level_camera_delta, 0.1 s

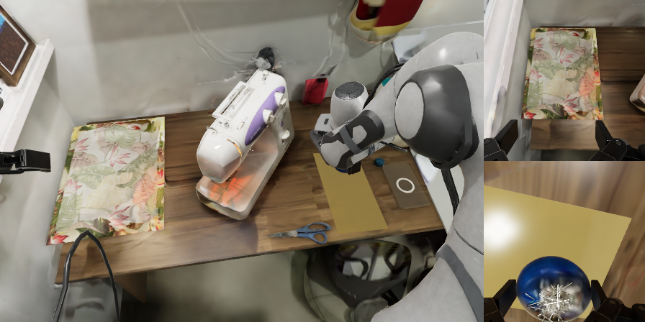R 337 850 600, 23 97 7, -31 0 95, 85. L -402 462 314, -6 87 49, 99 -1 14, 88. Camera 867, -1 81 58, 100 1 0

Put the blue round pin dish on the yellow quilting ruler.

R499483500500500500504
